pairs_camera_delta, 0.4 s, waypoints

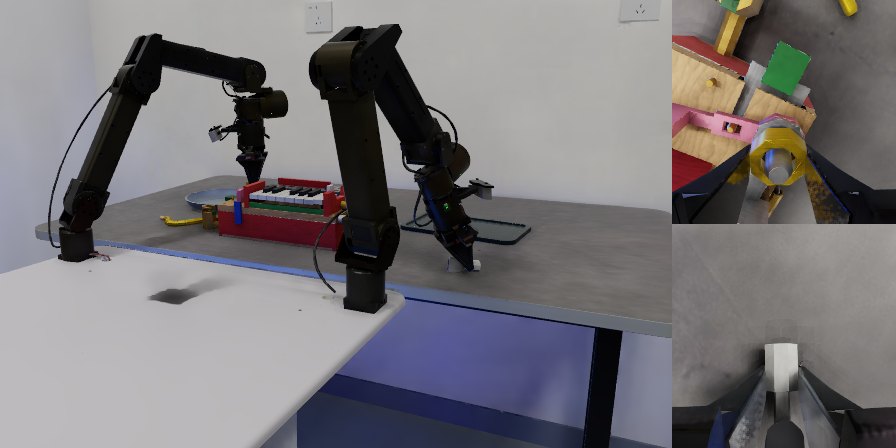R 237 72 1098, 41 86 29, 10 27 -96, 20. L -189 -97 1403, 2 96 27, -2 -27 96, 34. Camera 371, -1 -97 -26

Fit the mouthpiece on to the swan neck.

R: position x=+0 y=+0 z=+0 grip=-3 | L: position x=+0 y=+2 z=+0 rotation rx=+0.4 ry=+48.1 rz=+13.8 grip=-4
